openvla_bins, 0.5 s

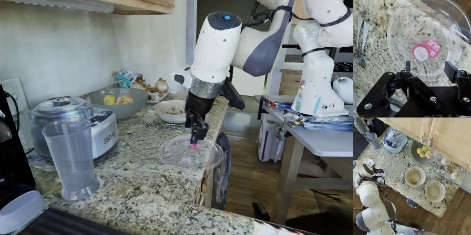R 44 49 668, -15 73 67, 19 69 -70, 65. Camera 384, 0 -93 -37

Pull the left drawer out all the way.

182 176 105 184 26 124 130
